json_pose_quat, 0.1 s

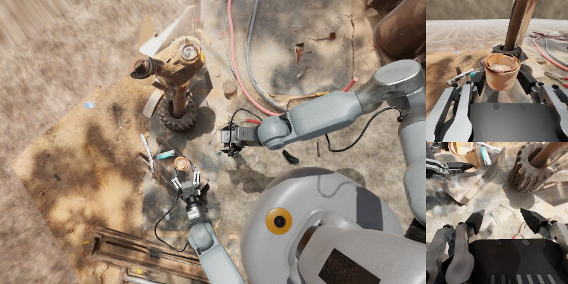R 440 -140 179, 43 29 -86, 53 -85 -2, 74. L 527 20 154, 73 -61 -32, -65 -76 -2, 62. Camera 419 -48 1307, 4 -6 -100, -84 -54 0
{"right": {"position": [0.440, -0.140, 0.179], "rotation": [0.081, -0.927, -0.263, -0.256], "gripper": 0.074}, "left": {"position": [0.527, 0.020, 0.154], "rotation": [0.193, 0.760, -0.284, 0.552], "gripper": 0.062}}

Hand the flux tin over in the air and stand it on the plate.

{"right": {"position": [0.414, -0.194, 0.150], "rotation": [0.055, -0.951, -0.165, -0.256], "gripper": 0.075}, "left": {"position": [0.549, 0.059, 0.131], "rotation": [0.185, 0.759, -0.291, 0.552], "gripper": 0.040}}
